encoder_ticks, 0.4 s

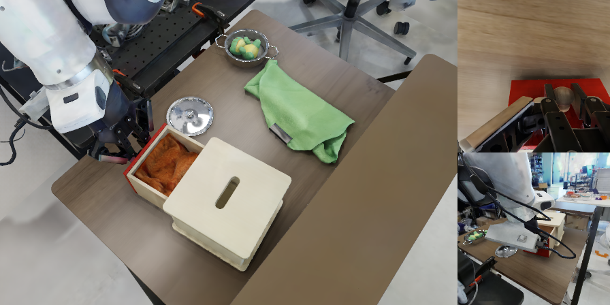R joints -53 29 30 -140 36 182 -76, 481 -212 54, 33 7 -94, -20 98 0, 24. Camera 785 -318 629, -30 33 -89, 73 68 0
1441,2373,2386,454,2454,4122,1185,24

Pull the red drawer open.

1441,2376,2386,456,2451,4123,1186,0
